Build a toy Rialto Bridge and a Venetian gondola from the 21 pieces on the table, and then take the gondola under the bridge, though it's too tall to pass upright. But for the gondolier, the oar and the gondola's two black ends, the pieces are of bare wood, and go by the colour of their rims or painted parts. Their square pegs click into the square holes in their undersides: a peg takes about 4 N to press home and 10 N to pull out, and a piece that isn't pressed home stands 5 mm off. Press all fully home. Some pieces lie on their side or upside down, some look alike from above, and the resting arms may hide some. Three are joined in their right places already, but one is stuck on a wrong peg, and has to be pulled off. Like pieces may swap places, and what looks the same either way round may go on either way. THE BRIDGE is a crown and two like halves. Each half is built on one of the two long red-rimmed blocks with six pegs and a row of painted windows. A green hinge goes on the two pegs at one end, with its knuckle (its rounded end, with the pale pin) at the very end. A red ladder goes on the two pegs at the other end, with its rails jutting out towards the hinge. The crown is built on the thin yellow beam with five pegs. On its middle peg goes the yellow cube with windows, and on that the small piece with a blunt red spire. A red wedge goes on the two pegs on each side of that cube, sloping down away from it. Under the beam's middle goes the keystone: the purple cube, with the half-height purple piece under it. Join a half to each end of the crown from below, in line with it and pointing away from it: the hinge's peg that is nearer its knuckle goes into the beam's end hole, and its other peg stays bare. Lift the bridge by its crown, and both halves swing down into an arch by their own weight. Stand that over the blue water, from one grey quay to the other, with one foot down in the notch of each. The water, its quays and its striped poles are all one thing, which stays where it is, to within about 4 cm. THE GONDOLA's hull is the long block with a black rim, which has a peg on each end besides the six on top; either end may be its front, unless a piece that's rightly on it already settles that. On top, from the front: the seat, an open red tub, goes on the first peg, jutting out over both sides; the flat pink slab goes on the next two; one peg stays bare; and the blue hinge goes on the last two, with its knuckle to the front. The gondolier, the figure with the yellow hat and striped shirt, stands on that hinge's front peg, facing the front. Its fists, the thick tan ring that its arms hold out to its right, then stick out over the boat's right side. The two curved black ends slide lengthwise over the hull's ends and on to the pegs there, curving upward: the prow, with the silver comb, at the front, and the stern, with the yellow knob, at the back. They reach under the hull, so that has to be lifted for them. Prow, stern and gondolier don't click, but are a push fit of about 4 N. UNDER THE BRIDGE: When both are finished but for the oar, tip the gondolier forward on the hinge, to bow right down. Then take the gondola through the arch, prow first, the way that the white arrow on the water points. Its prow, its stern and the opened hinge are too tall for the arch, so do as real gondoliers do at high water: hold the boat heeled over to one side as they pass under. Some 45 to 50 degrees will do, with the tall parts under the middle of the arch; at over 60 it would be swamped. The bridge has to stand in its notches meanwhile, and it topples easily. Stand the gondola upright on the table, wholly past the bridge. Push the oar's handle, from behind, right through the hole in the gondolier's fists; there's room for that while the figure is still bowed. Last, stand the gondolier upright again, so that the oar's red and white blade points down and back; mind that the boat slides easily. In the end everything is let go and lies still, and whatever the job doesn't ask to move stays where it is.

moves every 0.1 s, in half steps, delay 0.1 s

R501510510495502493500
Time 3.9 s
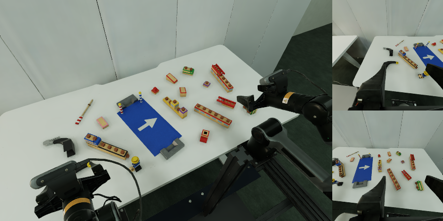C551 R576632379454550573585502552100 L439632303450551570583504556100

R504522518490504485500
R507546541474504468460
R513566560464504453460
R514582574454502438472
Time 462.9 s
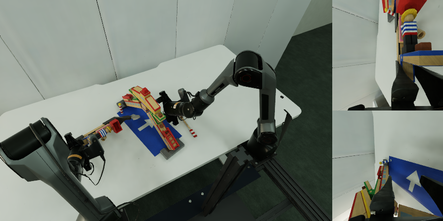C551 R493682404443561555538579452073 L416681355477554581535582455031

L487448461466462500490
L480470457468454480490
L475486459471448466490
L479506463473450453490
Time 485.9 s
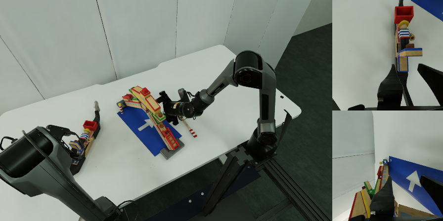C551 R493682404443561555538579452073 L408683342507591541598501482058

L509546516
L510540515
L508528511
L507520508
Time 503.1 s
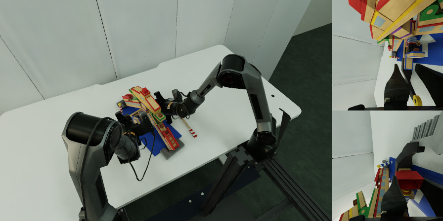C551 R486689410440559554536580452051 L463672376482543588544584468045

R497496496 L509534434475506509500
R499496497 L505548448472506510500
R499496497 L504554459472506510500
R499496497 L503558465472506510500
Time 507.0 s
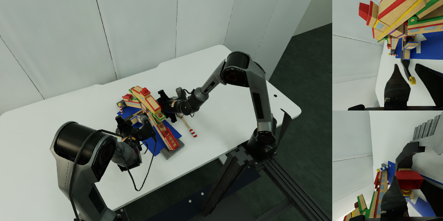C551 R492689413442562554539579452051 L464670369482545587543583465045

R555496553 L503542479481504506500
R556494551 L501544478481504506500
R555492553 L501544478481504506500
R555492553 L503542479481504506500
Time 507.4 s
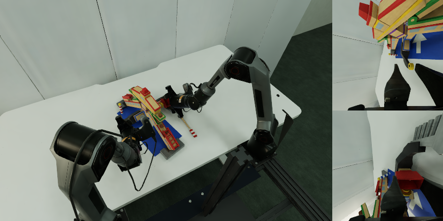C551 R501689420443562553538578450051 L464670369482545587543583465045

R555492553 L501544478481504506500
R555492553 L501544478481504506500
R556492551 L503544479481504506500
R558492552 L501544478481504506500
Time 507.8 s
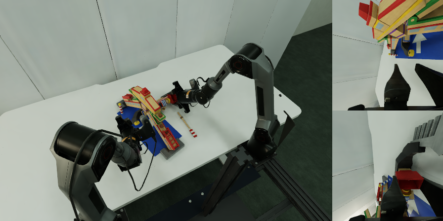C551 R510690428443563553539578450051 L464670369482545587543583465045

R555492553 L501544478481504506500
R557492554504500500490 L503542479481504506500
R558492552 L501544478481504506500
R558492552 L501544478481504506500
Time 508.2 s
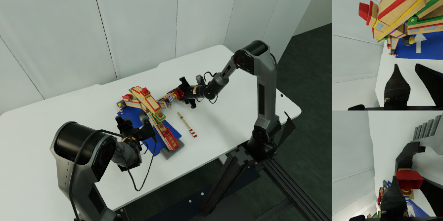C551 R518690435443563553539578450051 L464670369482545587543583465045

R558492552 L503544479481504506500
R553492549 L501544478481504506500
R547490548 L501544478481504506500
R535490540 L503544479481504506500
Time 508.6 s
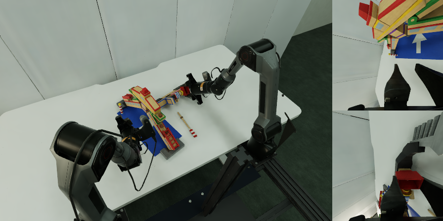C551 R526690441443563553539578450051 L464670369482545587543583465045

R524490531 L501544478481504506500
R513490523 L501544478481504506500
R507490520 L503544479481504506500
R504490518 L501544478481504506500
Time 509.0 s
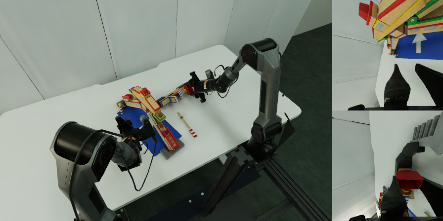C551 R530690444443563553539577451051 L464670369482545587543583465045

R505490516 L501544478481504506500
R505490516 L501544478481504506500
R505490516 L501542478481504506500
R505490516 L501544478481504506500
R505490516 L502536480484504505500
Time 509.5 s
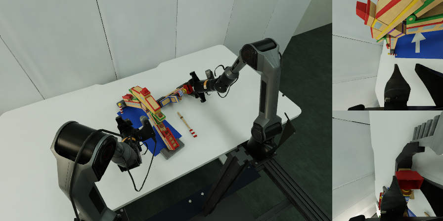C551 R530690444443563553540577451051 L464671368482547587542583464045

R501490514 L501532485486504504500
R499492511 L501530485486504504500
R497494505 L501530485486502504500
R498494504 L503530486486502504500
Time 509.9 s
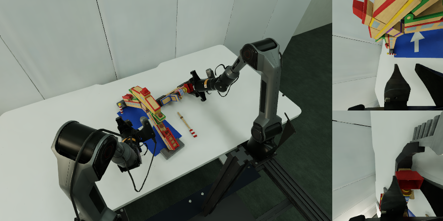C551 R530689445443562554539578451051 L464671368482547586542583463045

R498494504 L501530485486504504500
R498494504 L503528486486504504500
R498494504 L503528486487504502500
R496494503 L503528486487504502500
R496494503 L502528488487502502500
R497496501 L503528486487504502500
R497496501 L503528486487504502500
R497496501 L503528486487502502500
R497496501 L503528486487504502500
R497496501 L500528487487502502500
R497496501 L503528486487502502500
R497496501 L503526486487504502500
R497496501 L502526488487504502500
R504488500502502496490 L502526488487504502500
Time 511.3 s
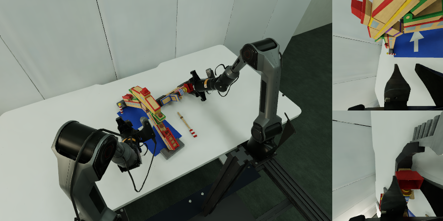C551 R530689446443562554539578451051 L464672368482548586542583463045

R509478500502504492490 L503526486489504503500
R527458501496514482490 L502524488489502503500
R539446499491520475490 L502524488489502503500
R558438502480532466490 L502524488489502503500
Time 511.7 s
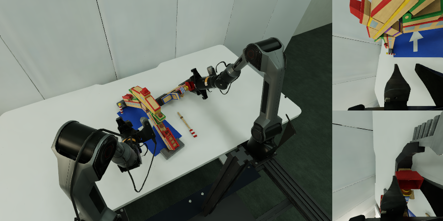C551 R533685446449566555542575450051 L464672368482548586542583462045

R571438504470540463490 L502524488489502503500
R573454499455544466490 L501524489489502503500
R568472487442540473490 L502524488489504503500
R561496476431536480490 L502524488489504503500
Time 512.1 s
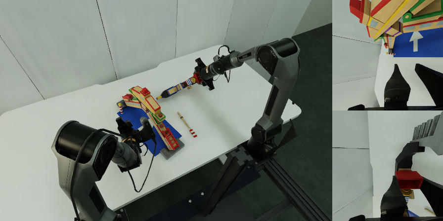C551 R544675449475581552542558430051 L464672368482549586542582462045

R559508475428534486490 L502524488489504503500
R557528479428530490490 L502524488489502503500
R552542476428526495490 L502524488489502503500
R538546475440518497490 L501524489489502503500
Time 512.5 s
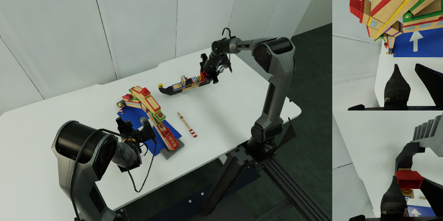C551 R552676448489596525529527408051 L464672368482549586542582462045

R528544474451512498490 L502524488489504503500
R516534475466506500490 L502524488489504503500
R508524477478502499490 L502524488489502503500
R504514480486500501490 L502524488489502503500
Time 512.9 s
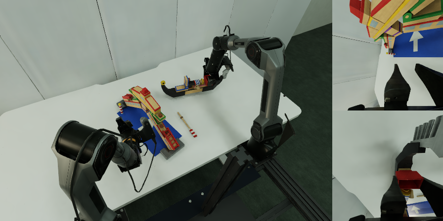C551 R557682448490599505521507402051 L464672368482549586542582462045

R502508480488498500490 L501524489489502503500
R502506480489498499490 L502524488489504503500
R503504481489498499490 L502524488489504503500
R504504480489498499490 L502524488489504503500
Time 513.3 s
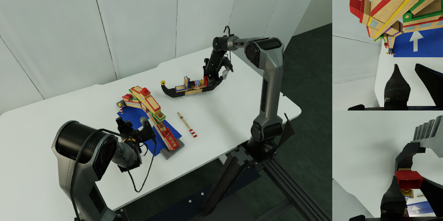C551 R557683448490599504520506402051 L464672368482549586542582462045

R503504479489498499490 L502524488489502503500
R503504479489498499490 L502524488489502503500
R503504479489498499490 L502524488489502503500
R503504479489498499490 L502524488489504503500
R504504480489498499490 L502524488489504503500
R503504481491498500490 L501524489489504503500
R502504488 L502524488489502503500
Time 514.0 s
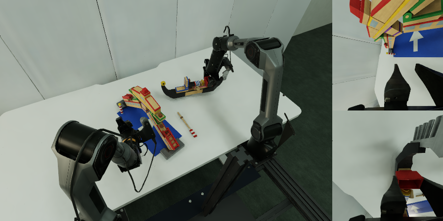C551 R557683447490600502521504402051 L464672368482549585542582462045

R502502492 L504524489489504503500
R502502492 L502524488489504503500
R502502492 L502524488489504503500
R502502492 L502524488489502503500
R502502492 L502524488489504503500
R501502494 L501524489489502503500
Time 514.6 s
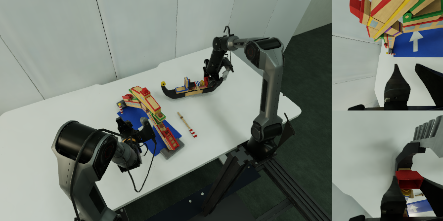C551 R557683446490599501521503402051 L464672368482549586542582462045

R502502496 L502524488489504503500
L502524488489504503500
L501524489489502503500
L502524488489502503500
L502524488489504503500
L502524488489504503500
L502524488489502503500
L502524488489502503500
R499504497 L501524489489502503500
R499510497 L502524488489504503500
R497518496499500502490 L502524488489504503500
R497526496498498504490 L502524488489504503500
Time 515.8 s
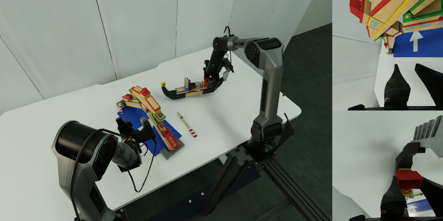C551 R557684445490599499521501402051 L464672368482549586542582462045

R498526499 L502524488489502503500
R499526502 L502524488489502503500
R498518504 L501524489489502503500
R499514502 L502524488489504503500
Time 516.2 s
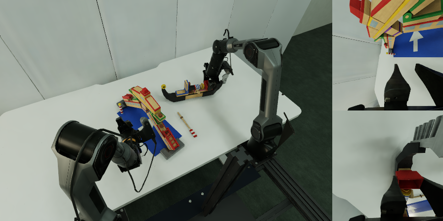C551 R557687444489599497522499403051 L464672368482549586542582462045

R499508502500500500519 L502524488489504503500
R499506502500500500519 L502524488489504503500
R499506502500500500516 L502524488489502503500
R502508501 L502524488489502503500
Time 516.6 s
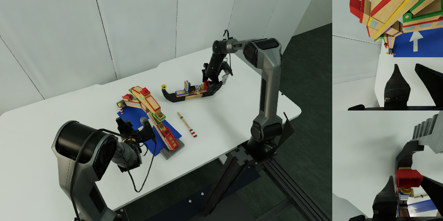C551 R556688445488599497522500402068 L464672368482549586542582462045

R502508501 L501524489489502503500
R502508501 L502524488489504503500
R502508501 L502524488489504503500
R504498500 L502524488489504503500
R506490501 L502524488489502503500
R506470497501496498500 L502524488489502503500
R505450491501492498500 L501524489489502503500
R494446474502476496460 L502524488489504503500
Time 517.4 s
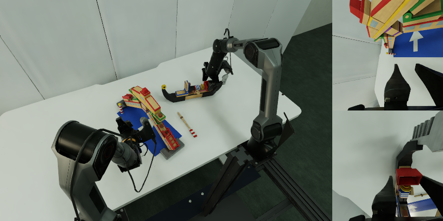C551 R556685445487599498522501403069 L464672368482549586542582462045

R484452459503462495460 L502524488489504503500
R467476436502436492474 L502524488489504503500
R453498415504418489493 L502524488489502503500
R445514404505406487500 L502524488489502503500
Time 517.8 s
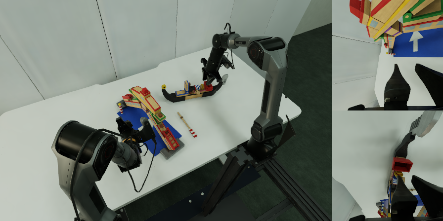C551 R551677438489599497548503413029 L464672368482549586542582462045

R443520405507402488500 L501524489489502503500
R443520412509400491500 L502524488489504503500
R444520415511400492500 L502524488489504503500
R445518417512398495500 L502524488489504503500
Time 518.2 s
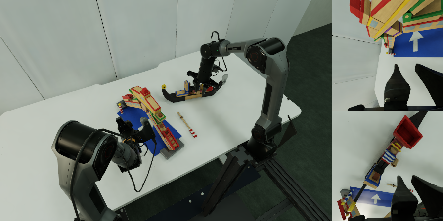C551 R542680423495600495583501444029 L464672368482549586542582462045

R443518416512398495500 L502524488489502503500
R444518419512398495500 L502524488489502503500
R444518419514398496500 L502524488489502503500
R451520427513408498500 L502524488489504503500
